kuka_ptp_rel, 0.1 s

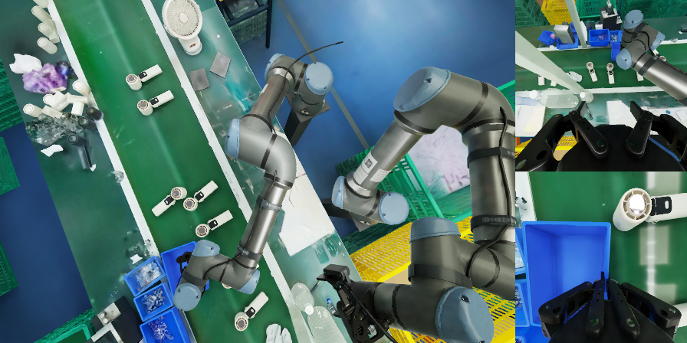R joints -48 -154 -34 -84 83 137, 753 171 43, 5 -11 -99, -99 10 -7, 4. L joints -46 -54 -110 -85 71 41, 374 339 433, 48 1 -88, -3 -100 -2, 88. Camera 434 58 1071, -6 -13 -99, -90 44 0

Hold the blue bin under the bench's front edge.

R: PTP_REL {A1 0.04, A2 0.53, A3 -0.15, A4 -0.40, A5 0.00, A6 0.05}
R: GRIP(0.0)
